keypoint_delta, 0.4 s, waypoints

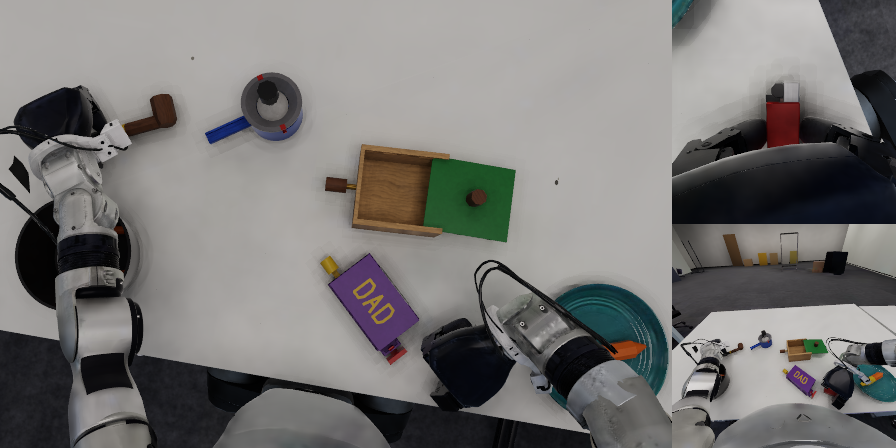R 163 742 -110, 9 99 -7, -59 -1 -81, 23, tips -19 65 119, -20 103 119, -53 46 56. L -323 741 197, 10 100 2, -26 1 97, 14, tips 6 73 122, 12 103 120, 51 52 62. Camera 751, 0 99 10, 100 0 0

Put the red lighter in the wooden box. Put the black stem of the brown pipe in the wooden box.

R498484502487500482513500518 L505486498505500487499500513
